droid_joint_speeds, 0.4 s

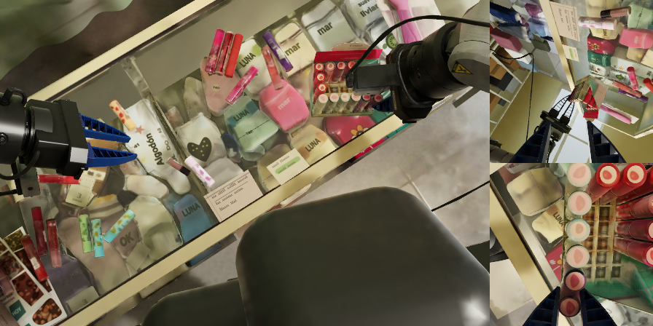R joints -57 -90 56 -121 86 -63 52, 326 -250 78, 9 25 -96, 99 -14 6, 17. L joints -53 89 -45 -101 -36 -74 140, 310 171 206, -15 -75 -64, 87 20 -44, 31. Camera 106 40 950, 18 -4 -98, -23 -97 0

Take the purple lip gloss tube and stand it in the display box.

[-0.06, 0.13, 0.00, 0.21, -0.12, -0.16, -0.09, 1.00, 0.00, 0.00, 0.00, 0.00, 0.00, 0.00, 0.00, 0.68]
